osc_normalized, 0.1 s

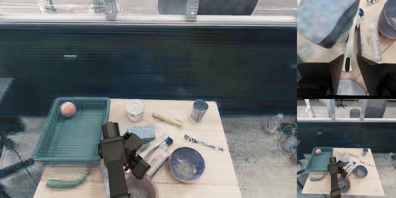R 507 39 67, 36 -34 -87, -70 -71 -1, 32. Camera 135 12 828, 67 -4 -74, -3 -100 2

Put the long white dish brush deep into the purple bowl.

[0.007, -0.007, -0.008, 0.000, 0.007, 0.015, 0.23]
